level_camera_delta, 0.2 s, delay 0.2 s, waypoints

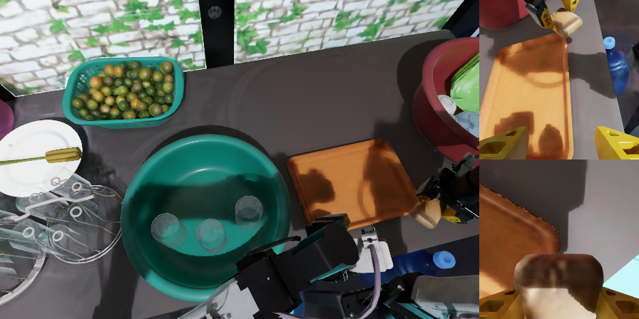R 461 627 178, -6 100 -6, 73 0 -68, 46. L 210 535 88, 76 54 36, 22 31 -93, 46. Camera 700, 0 90 43, 100 0 0

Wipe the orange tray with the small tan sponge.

R438495505502457498494 L499499501500500500499
